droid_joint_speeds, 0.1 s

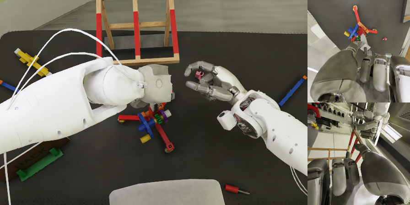R joints 68 -48 2 85 -20 3 22, 502 -50 239, -6 99 15, -90 -12 42, 25, tips -49 -74 196, -45 -105 196, -28 -73 100, -8 -77 94, 10 -85 84. L joints 128 -36 -35 102 -107 10 20, 444 43 252, 25 9 -96, 44 -90 3, 22, tips -48 77 193, -47 109 192, -28 77 99, -7 79 94, 11 85 83. Camera 170 35 1015, 32 1 -95, 2 -100 0

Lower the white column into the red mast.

[0.00, 0.00, 0.00, 0.00, 0.00, 0.00, 0.00, 0.70, 0.000, 0.000, 0.000, 0.000, 0.000, 0.000, 0.000, 0.000, 0.000, 0.000, 0.000, 0.000, 0.000, 0.000, 0.000, -0.03, 0.00, -0.02, 0.00, -0.02, -0.02, -0.03, 1.00, 0.000, 0.000, 0.000, 0.000, 0.000, 0.000, 0.000, 0.000, 0.000, 0.000, 0.000, 0.000, 0.000, 0.000, 0.000]
